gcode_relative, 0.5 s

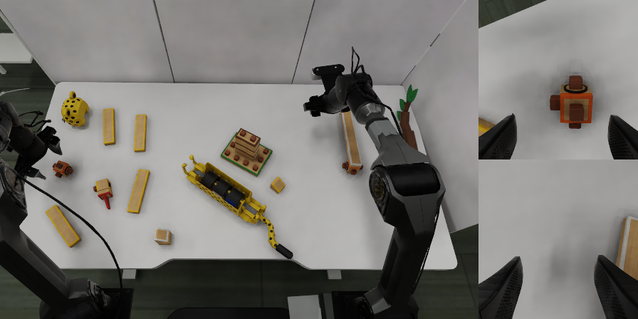R 527 -245 114, 38 3 -92, 18 -98 4, 57. L 353 509 75, -2 3 -100, 95 -31 -3, 70. Camera 4 -2 856, 43 -1 -90, 2 -100 2

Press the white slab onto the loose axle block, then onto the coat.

T1 G91 G1 X17.1 Y-48.5 Z-23.1 A0.3 B0.1 C-5.6 S57.1
T2 G91 G1 X0.0 Y0.0 Z0.0 A0.0 B0.0 C0.0 S71.4
